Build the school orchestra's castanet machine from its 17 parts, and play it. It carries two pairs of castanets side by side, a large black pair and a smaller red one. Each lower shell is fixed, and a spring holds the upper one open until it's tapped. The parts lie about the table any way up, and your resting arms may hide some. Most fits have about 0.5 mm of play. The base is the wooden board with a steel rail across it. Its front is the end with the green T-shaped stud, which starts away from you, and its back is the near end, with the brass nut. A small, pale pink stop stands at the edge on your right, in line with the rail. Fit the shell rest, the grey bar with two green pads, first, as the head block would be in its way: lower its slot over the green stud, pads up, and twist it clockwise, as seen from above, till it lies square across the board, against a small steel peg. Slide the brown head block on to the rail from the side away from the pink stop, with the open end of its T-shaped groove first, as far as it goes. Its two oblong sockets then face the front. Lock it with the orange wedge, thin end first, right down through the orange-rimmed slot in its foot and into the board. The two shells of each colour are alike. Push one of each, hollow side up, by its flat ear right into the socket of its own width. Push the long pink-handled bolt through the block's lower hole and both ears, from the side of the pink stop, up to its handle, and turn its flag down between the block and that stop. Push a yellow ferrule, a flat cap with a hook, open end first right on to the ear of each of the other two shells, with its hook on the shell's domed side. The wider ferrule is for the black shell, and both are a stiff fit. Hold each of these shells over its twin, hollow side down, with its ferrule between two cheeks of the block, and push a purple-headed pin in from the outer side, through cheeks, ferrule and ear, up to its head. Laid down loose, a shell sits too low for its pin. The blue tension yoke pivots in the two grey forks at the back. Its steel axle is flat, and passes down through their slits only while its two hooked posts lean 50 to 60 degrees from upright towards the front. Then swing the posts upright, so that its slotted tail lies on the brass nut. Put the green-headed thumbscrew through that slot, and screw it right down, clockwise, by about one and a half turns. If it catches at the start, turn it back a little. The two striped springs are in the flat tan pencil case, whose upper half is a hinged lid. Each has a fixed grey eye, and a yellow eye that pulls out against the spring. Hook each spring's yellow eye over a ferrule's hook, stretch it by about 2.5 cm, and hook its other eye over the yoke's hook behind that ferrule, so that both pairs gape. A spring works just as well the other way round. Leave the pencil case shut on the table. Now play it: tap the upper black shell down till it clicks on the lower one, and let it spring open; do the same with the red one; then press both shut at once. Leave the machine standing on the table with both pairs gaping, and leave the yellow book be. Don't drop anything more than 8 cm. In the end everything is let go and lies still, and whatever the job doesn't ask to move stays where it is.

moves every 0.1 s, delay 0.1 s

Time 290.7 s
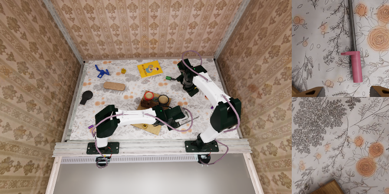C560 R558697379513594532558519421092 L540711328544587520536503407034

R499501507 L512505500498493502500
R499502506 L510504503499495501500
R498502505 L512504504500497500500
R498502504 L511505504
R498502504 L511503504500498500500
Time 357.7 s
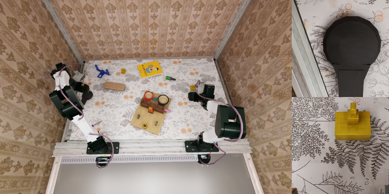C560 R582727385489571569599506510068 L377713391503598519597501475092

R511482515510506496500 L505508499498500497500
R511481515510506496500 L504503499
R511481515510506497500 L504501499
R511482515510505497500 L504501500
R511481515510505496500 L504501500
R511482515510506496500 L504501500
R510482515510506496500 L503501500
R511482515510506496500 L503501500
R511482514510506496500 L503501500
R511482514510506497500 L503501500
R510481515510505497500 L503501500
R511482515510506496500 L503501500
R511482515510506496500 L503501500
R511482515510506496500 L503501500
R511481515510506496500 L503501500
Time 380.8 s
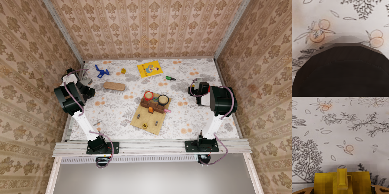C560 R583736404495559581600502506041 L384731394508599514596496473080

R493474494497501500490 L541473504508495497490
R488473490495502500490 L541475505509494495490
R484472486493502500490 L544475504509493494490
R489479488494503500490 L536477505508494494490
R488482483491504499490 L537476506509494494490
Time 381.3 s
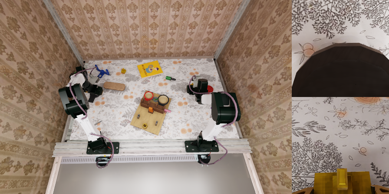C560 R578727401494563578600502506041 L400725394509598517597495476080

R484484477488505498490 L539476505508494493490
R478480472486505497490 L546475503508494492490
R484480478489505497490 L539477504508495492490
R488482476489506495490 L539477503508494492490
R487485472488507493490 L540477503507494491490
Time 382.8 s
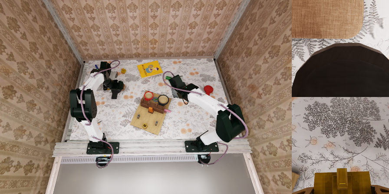C560 R549706377517581556597477505041 L442715394524595523597479488080

R498480478502504484490 L540465509508496489490
R499483476502503482490 L542462511508495488490
R495481475504502480490 L548460511508495487490
R497486480503502483490 L541466508507497488490
R501486482505502483490 L541468507505497488490
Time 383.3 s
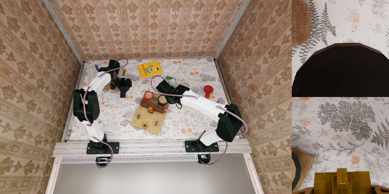C560 R539697368524575561593464507041 L456710394530592524595471491080

R501484482507501483490 L542468508505496487490
R498480481509499482490 L549467508504496486490
R498483485507499484490 L542475505502497488490
R500483487509499484490 L542478505501497488490
R500482487510498484490 L542480506499497488490
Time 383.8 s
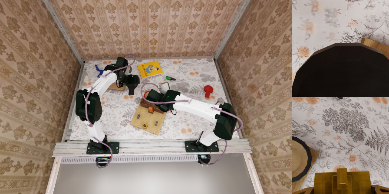C560 R532691361529567568588453509041 L470703395538589527593463493080

R497479485512497483490 L548479505498497487490
R499482488510497486490 L541481503499498489490
R502483492510498487490 L540481500497498489490
R503484495509498487490 L542481500496498489490
R499483495510496487490 L548479501496498488490
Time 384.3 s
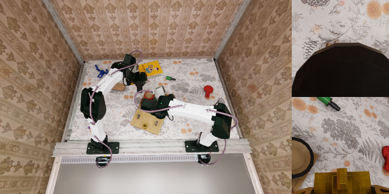C560 R527686356530557576583444509041 L484699397544586526589455497080

R499486496508496488490 L540483499497499489490
R503489501507498489490 L540482498495499489490
R504491507506499490490 L541481499494499489490
R503493509505499491490 L548479500494499488490
R503494508504499491490 L540483496495500489490
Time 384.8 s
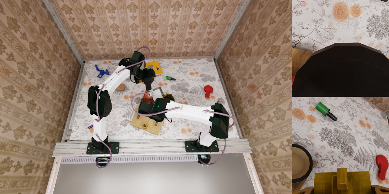C560 R524684354530551581580440508041 L499694398552582524585447501080

R501495511503499492490 L538484494494500490490
R500497514502500493490 L536484496494500491490
R501498516502500494490 L537482499495500490490
R502498515502500495490 L532485496495500491490
R501499517502500495490 L526487494494501492490
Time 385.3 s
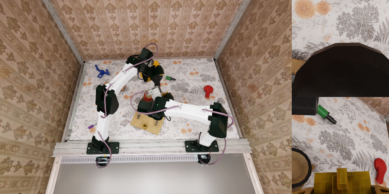C560 R523683357530550581579439509041 L512690399558579520580440504080

R499500518501500495490 L523488496495501493490
R500500518501500496490 L521488497496501494490
R499501517500500496490 L516491495497501495490
R499501514500500496490 L511493494498501495490
R499502514500500496490 L508493495499501496490
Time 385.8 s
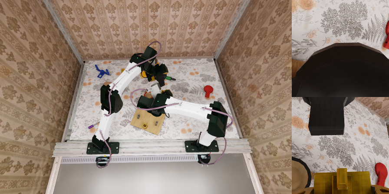C560 R522683362530550581578438509041 L518689398560578517578438507080

R499503512499500496490 L507493497499501496490
R500503512499500497490 L507493497500502496490
R500503511499500497490 L507493497500502496490
R501502509499500497490 L508492497500502496490
R501502506500500497490 L508492497500502495490
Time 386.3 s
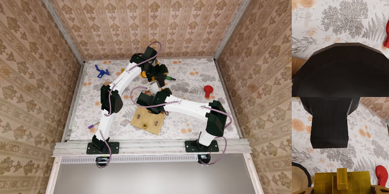C560 R522684365530551581578438509041 L518689398560578516578438508080

R501502505500501497490 L508492498500502495490
R502502505500501496490 L508492498501502495490
R502502504500501496490 L508492498501502495490
R503502504500501496490 L508492498501501496490
R504501504500501497490 L508492499501501496490
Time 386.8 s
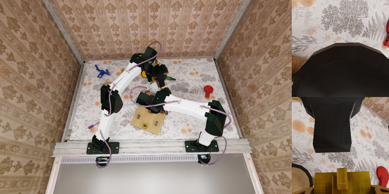C560 R521684365530551581578438510041 L518689398560578516578438508080

R504501504500501497490 L508492498501502495490
R504501503500501497490 L508492498501502495490
R504501503500501497490 L508492498501502496490
R504501503500501497490 L508492499501502496490
R504501503500501497490 L508492498501502496490
R504501503500501497490 L508492499501501495490
R503502503499501497490 L508492499501501495490
R502503502 L508492499501502495490
R501502501 L508492499501502496490
L508492499501502495490
L508492499501502495490
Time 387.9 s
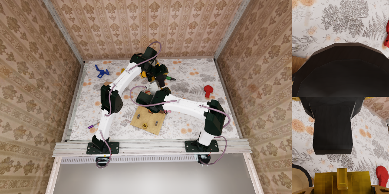C560 R521685366531551580578438509041 L518689398560578516578438509080

L508492499501502495490
L508492499501502495490
L508492499501502495490
L508492499501501496490
L507492500501501496490
L506493500502501497490
L506493501502501497490
L506493501502501497490
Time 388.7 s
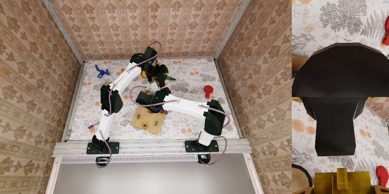C560 R521685366531551580578438509041 L518689397561578515577437509080

L506493501502501497490
L506493501502501497490
L506493501502501497490
L506493501502501497490
L505493501502501497490
L504494502502500498490
L503495502
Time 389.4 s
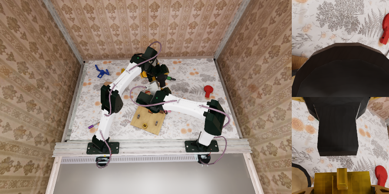C560 R521685366532551580577437509041 L519688397563577514577436508080

L502496502
L501496502
L501497502
L501497502
L501497502
L501497502
L500498501
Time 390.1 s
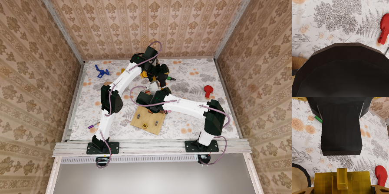C560 R521685366532551580577437509041 L520688397563576515576436508080

L500499501
L500498501
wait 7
R499500502
R499500503
R499500506500499501490
R498500507
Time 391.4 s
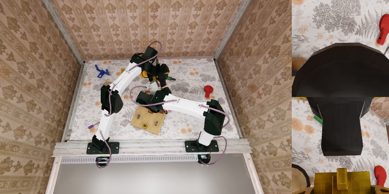C560 R522685366533551580576436509041 L520687397563576515576435507080

R497500508501499503490
R496500508502499504490
R495500508502499504490
R495500507502499504490
R496500505502499504490
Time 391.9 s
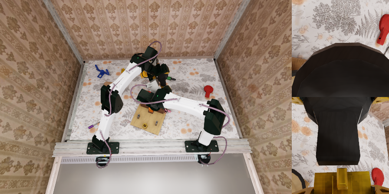C560 R522685369533550580575435510041 L520687397563576515576435507080

R496500504502499504490
R496501502501499504490
R497501501501499503490
R497501501501500503490
R497501501501500504490
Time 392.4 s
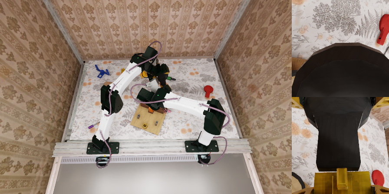C560 R522684370533550580575435510041 L520687397563576515576435507080

R497501501501500504490
R497501501501500504490
R497501501501500504490
R497501501501500504490
R497501500501500504490
R498502500
R499502499
R500502499
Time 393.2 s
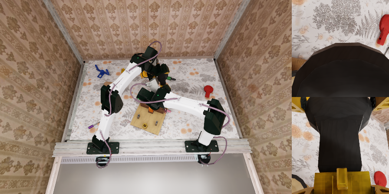C560 R521684371532550581577436509041 L520687397563576515576435507080

R501502499
R501502498
R501502498
R501503498
R501502498
R501502498
R501503498
R501503498
R501502498
R501502498
R501502498
R501502498
R501503498
R501502498
R501501498
hold
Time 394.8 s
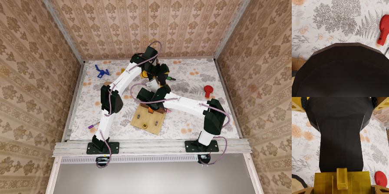C560 R521685371532550581577436509041 L520687397563576515576435507080

hold
R500500499
hold
R500500500
R500500501
R500500501500499502490
R500500502
hold
R499498502
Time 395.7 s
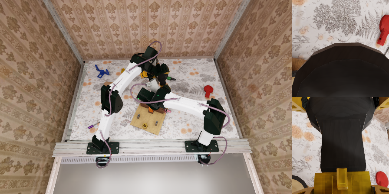C560 R521685371531550581577437509041 L520687398563576516576435507080

R499497502
R499497503
R499497503
R499497503
R499497502 L500501498
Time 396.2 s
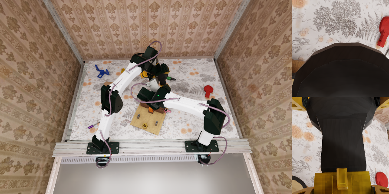C560 R521685372531550581577436509041 L520687398563576517576435507080

R498497502 L500501497
R499497502 L500501497
R499497502 L500501497
R499497502 L500501497
R498497502 L500501497
R498497502 L500501497
R499497502 L500501497
R499497502 L500501497
R499497502 L500500497
R499497501 L501500497
R499497501 L501500497
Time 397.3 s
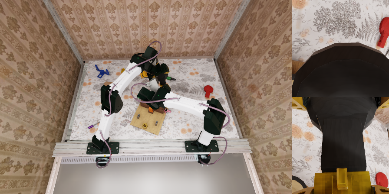C560 R521686372531550581576436510041 L520687398563576517576435507080

R499497501 L501500497
R499496501 L501500497
R499496501502500502490 L501500497
R498496500502499501490 L501500497
R498495499503499501490 L501500497
R497495499503499501490 L501500497
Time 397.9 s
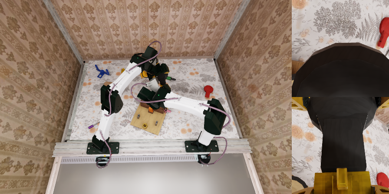C560 R521686372531550581577437510041 L520687398563576517576435507080

R497494499503499501490 L501500497
R497494499 L501500497
R497495499 L501500497
R497494499 L501500497
R497494499 L501500497
R497494499 L501500497
R497495499 L501500497
R497494499 L501500497
R498495500 L501500497
R498495500 L501500497
